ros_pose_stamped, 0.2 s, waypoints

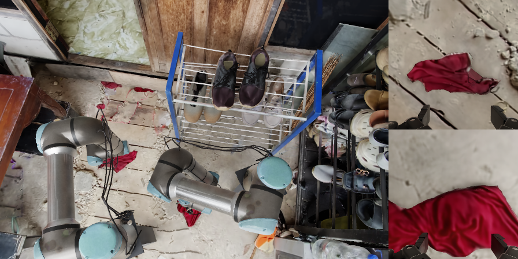R 98 3 -633, -1 0 -100, -100 -6 1, 88. L 568 358 -526, 0 0 -100, -13 99 0, 87. Camera -83 22 1146, 33 -13 -94, -36 -93 0
right_pose: {position: {x: 0.0980, y: 0.0031, z: -0.6328}, orientation: {x: 0.726, y: -0.687, z: -0.002, w: 0.002}}
right_gripper: {position: 0.0876}
left_pose: {position: {x: 0.5679, y: 0.3580, z: -0.5262}, orientation: {x: 0.067, y: -0.998, z: 0.001, w: 0.000}}
left_gripper: {position: 0.0867}

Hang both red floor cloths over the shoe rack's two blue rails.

right_pose: {position: {x: 0.0951, y: -0.0044, z: -0.6488}, orientation: {x: 0.730, y: -0.683, z: 0.001, w: -0.001}}
left_pose: {position: {x: 0.5665, y: 0.3616, z: -0.5509}, orientation: {x: 0.041, y: -0.999, z: 0.001, w: 0.001}}
left_gripper: {position: 0.0872}
